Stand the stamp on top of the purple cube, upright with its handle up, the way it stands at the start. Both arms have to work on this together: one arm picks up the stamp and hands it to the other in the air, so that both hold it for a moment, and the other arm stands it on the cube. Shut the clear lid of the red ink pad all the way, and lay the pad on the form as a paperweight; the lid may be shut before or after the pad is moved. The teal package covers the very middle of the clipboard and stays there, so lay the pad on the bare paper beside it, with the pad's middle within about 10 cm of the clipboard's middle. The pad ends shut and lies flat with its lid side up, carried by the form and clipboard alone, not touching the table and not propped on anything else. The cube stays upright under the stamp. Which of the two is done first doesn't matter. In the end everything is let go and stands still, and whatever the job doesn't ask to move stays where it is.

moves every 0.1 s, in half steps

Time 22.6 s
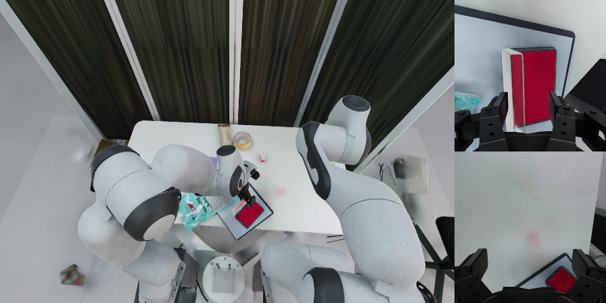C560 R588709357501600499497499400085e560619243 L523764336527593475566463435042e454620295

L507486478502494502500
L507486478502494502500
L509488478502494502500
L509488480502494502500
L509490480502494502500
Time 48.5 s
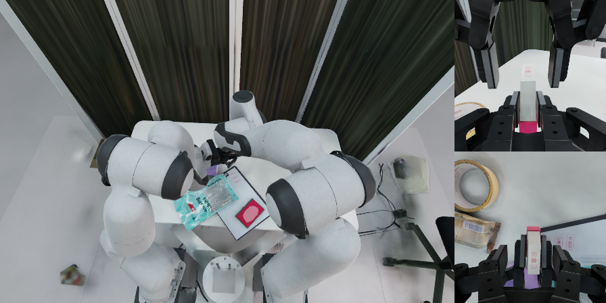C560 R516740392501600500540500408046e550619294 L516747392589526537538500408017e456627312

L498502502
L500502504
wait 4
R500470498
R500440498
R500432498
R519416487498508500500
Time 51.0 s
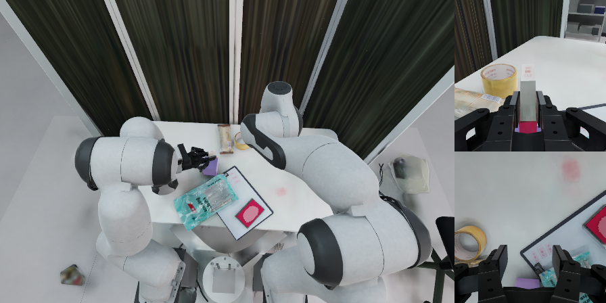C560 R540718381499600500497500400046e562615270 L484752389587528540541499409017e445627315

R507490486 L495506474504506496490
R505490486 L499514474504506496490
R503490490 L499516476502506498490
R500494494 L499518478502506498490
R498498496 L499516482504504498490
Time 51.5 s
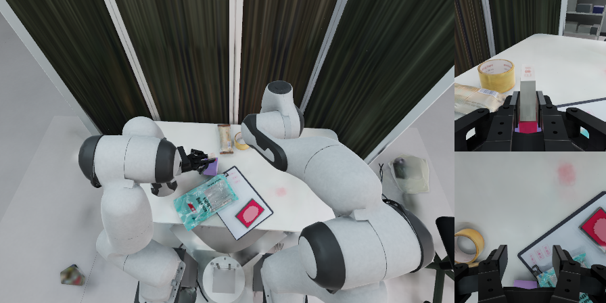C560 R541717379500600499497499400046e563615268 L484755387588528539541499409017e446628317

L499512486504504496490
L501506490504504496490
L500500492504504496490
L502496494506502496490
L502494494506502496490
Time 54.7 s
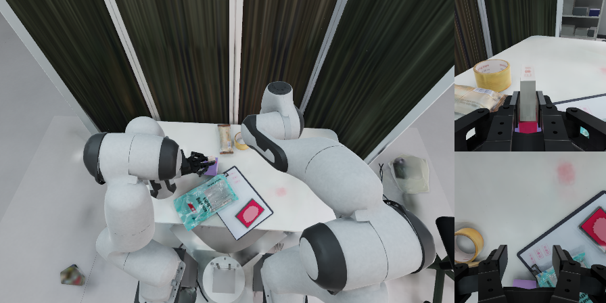C560 R541717379500600499497499400046e563615268 L484757385589525538539501408017e447630320

L500532504
L500534506
L499534510
L499534512
L499530514
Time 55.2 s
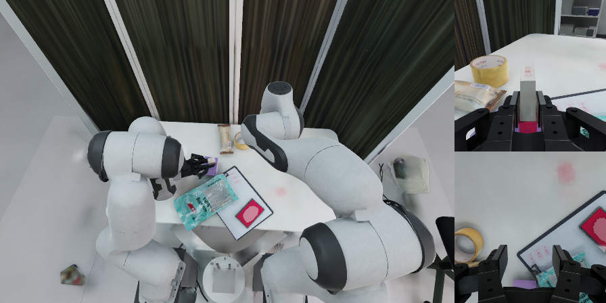C560 R541717379500600499497499400046e563615268 L484759384589525538539500408017e448632322

L499526516
L499524516
L499524516
L499524516
L499524514
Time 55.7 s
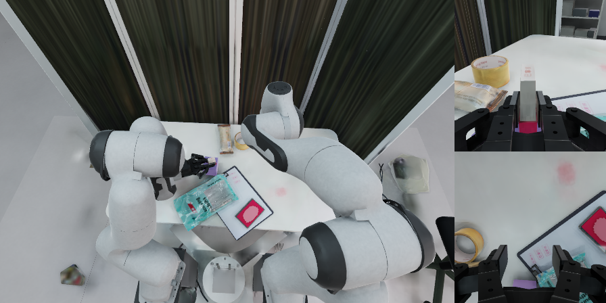C560 R541717379500600499497499400046e563615268 L484760385589524538539500408017e448632323

L500500500500500500490
L500500500
hold
hold
L500500498500500502540
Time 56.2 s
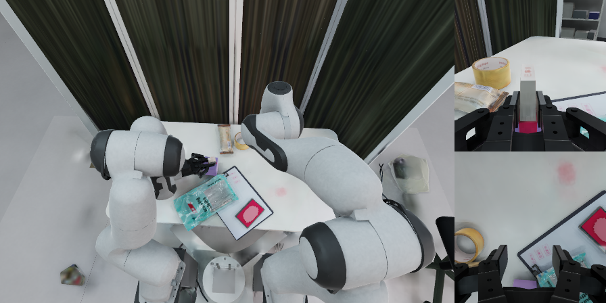C560 R541717379500600499497499400046e563615268 L484759385589523538539500408017e448633324

L500500498500500502540
L500500498500500502540
L500498498500500500533
L500496500500500500521
L500496500500500498509
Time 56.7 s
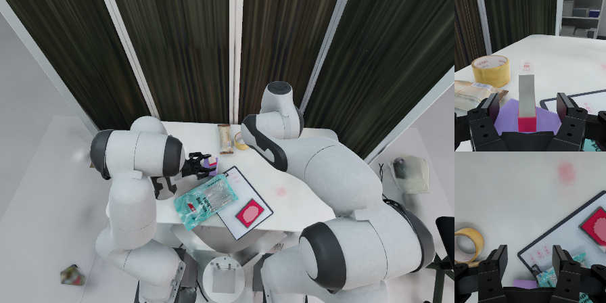C560 R541717379500600499497499400046e563615268 L484760385589524538539500408059e448633324

L500496500
L500496500
L500496498
L500496498
L500496498
L502496498
L502496498
L479490489
L455484480
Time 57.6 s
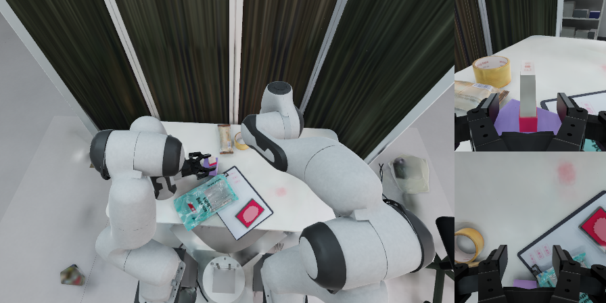C560 R541717379500600499497499400046e563615268 L483760385589524538539500408060e447633323

L434474468
L422464462
L426432460500500500512
L436402460502500500512
L452370463500500498525
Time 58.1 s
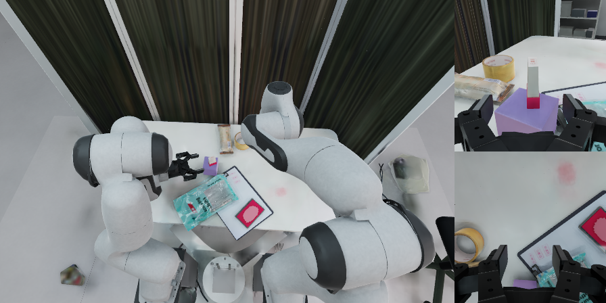C560 R541717379500600499497499400046e563615268 L471756381589524538539501408071e441630321

L460354466498498498514
L476384471496496498513
L489422475
L499462476
L503492476494500500500
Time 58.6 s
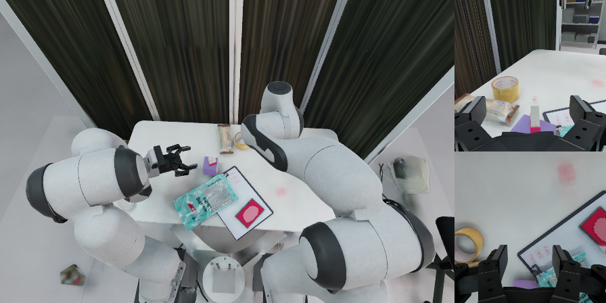C560 R541717379500600499497499400046e563615268 L466737379589522540540503408085e431619299

L503504480492502502500
L501504484492502502500
L501500490494502502500
L500496494
L502494498
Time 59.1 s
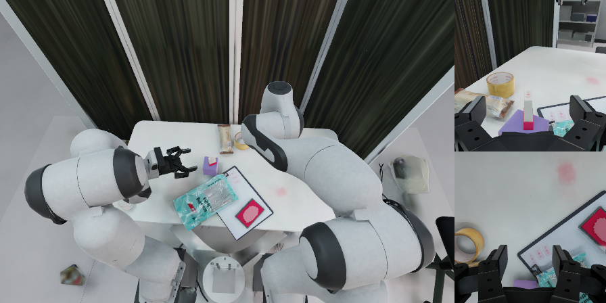C560 R541717379500600499497499400046e563615268 L465738377589524538539500408085e431619299

L502492498
L504494498
L504496498
hold
hold
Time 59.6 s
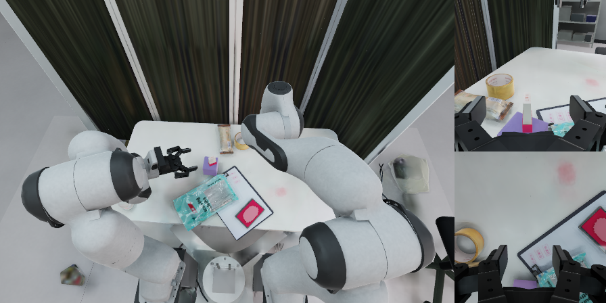C560 R541717379500600499497499400046e563615268 L466737377589524538539500408085e431618297

hold
hold
hold
hold
hold
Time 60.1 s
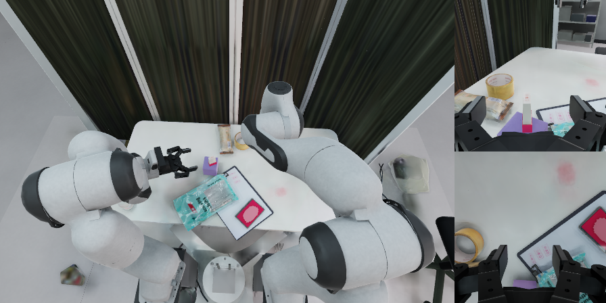C560 R541717379500600499497499400046e563615268 L466737377589524538539500408085e431618297

hold
hold
hold
hold
hold
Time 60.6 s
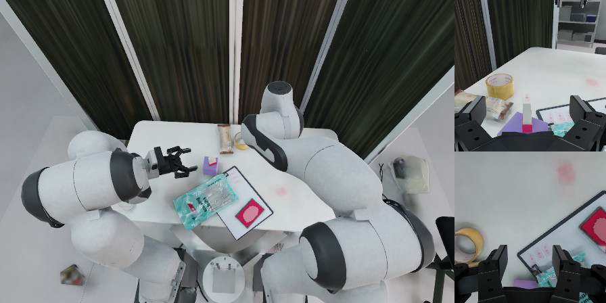C560 R541717379500600499497499400046e563615268 L466737377589524538539500408085e431618297

hold
hold
hold
hold
hold
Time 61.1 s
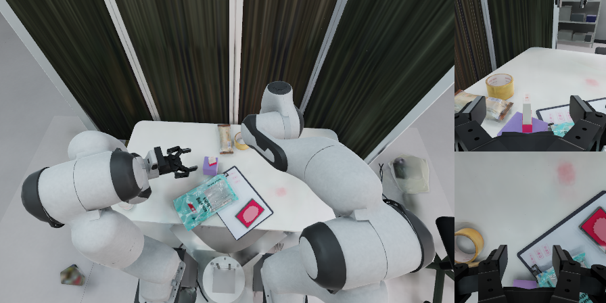C560 R541717379500600499497499400046e563615268 L466737377589524538539500408085e431618297

done
